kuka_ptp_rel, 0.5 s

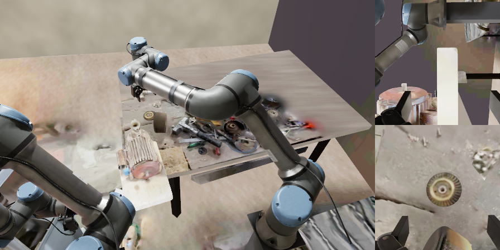R joints -54 -142 -42 -86 91 13, 745 53 139, 0 0 -100, 37 -93 0, 88. L joints -34 -129 -129 -102 65 269, 264 278 16, -16 -99 0, 0 0 -100, 87. Camera -256 90 953, 67 -17 -72, -25 -97 0

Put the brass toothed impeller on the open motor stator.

R: PTP_REL {A1 -0.12, A2 -4.36, A3 -8.19, A4 12.57, A5 -0.01, A6 -0.10}
R: GRIP(87.3)
L: GRIP(87.5)
